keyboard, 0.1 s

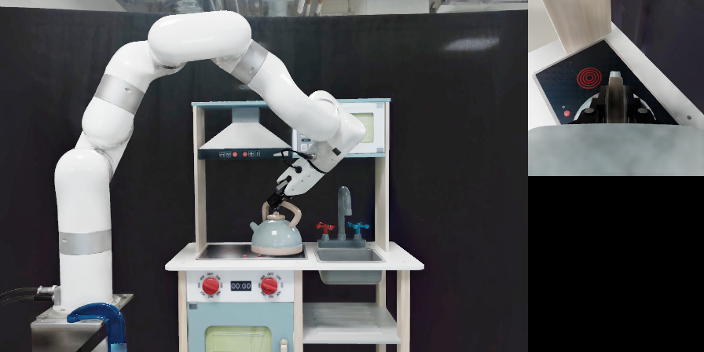R 29 115 1135, -61 65 45, 60 1 80, 14. Camera 248, 0 4 100, 100 1 0

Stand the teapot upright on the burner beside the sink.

> f1 x14
